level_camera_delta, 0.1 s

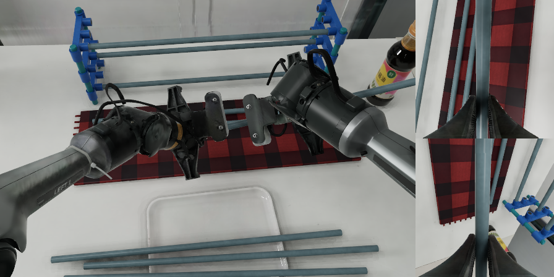R 179 509 392, 30 80 51, -22 -47 86, 12. L -9 585 386, 37 78 50, 21 46 -87, 12. Camera 717, 1 84 54, 100 -1 0

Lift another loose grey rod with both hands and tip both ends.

R502506496497501499488 L505506498498499500488
